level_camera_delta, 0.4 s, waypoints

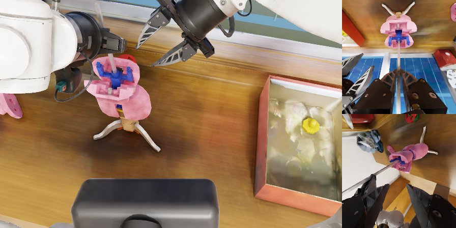R -45 463 389, -76 63 -19, 65 68 -35, 45. L -130 442 417, 16 70 70, -97 0 23, 7. Camera 854, -1 87 49, 100 1 0

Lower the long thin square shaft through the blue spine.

R500500500500500500501 L500514500499500500493
